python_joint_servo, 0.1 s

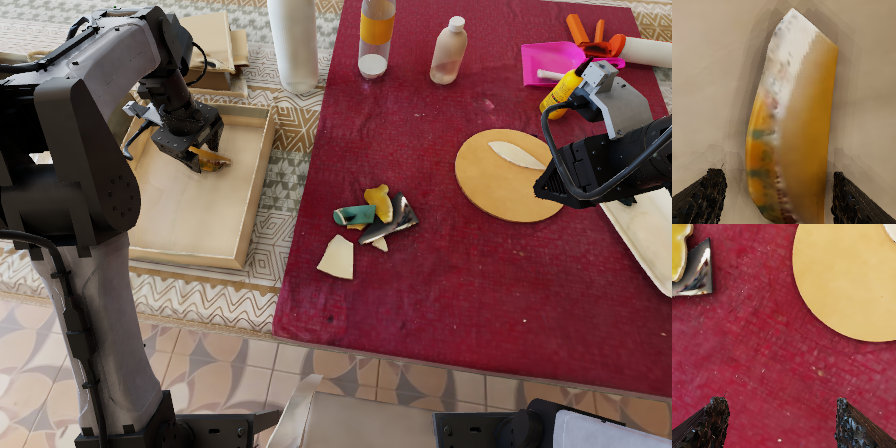R joints -17 83 79 -73 -16 -30, 293 -267 186, 29 20 -94, 28 -95 -11, 53. L joints 3 139 120 -72 0 -60, 464 257 21, -2 0 -100, 89 -46 -2, 53. Camera 61 10 552, 44 0 -90, -1 -100 0
right.servo_j([-0.291, 1.448, 1.379, -1.267, -0.275, -0.532])
right.gripper.move(0.053)
left.servo_j([0.051, 2.421, 2.092, -1.261, -0.001, -1.052])
left.gripper.move(0.053)

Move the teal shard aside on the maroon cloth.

right.servo_j([-0.047, 1.536, 1.375, -1.223, -0.188, -0.677])
right.gripper.move(0.054)
left.servo_j([0.053, 2.236, 2.114, -1.339, 0.024, -0.817])
left.gripper.move(0.054)
